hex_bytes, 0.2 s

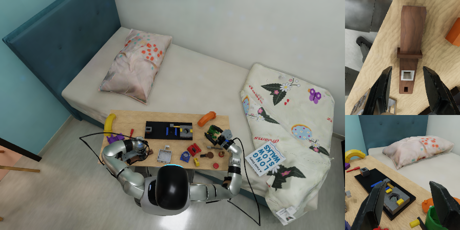R 226 937 425, -70 0 71, 71 0 70, 60. L -165 1103 333, -3 100 -3, -44 1 90, 43. Camera 1226, 2 87 48, 100 -2 0

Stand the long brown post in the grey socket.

8008008008008008003D48068048127FA80D7FC777
